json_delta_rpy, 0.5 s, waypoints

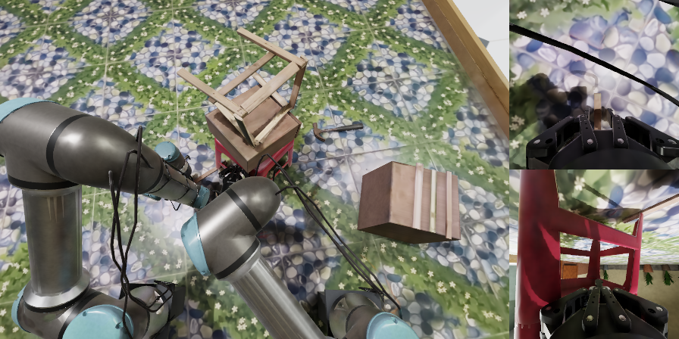R 522 60 201, 97 -14 -19, 14 99 -1, 0. L 488 292 46, 0 1 -100, 81 58 0, 41. Camera 165 -26 1056, 36 2 -93, 3 -100 -1

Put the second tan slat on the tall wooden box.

{"right": {"position": {"x": 12.5, "y": -7.1, "z": 18.1}, "rotation": {"roll": 0.2, "pitch": -0.3, "yaw": 0.1}}, "left": {"position": {"x": -2.1, "y": 4.6, "z": -29.4}, "rotation": {"roll": -0.3, "pitch": -0.3, "yaw": 0.9}}}
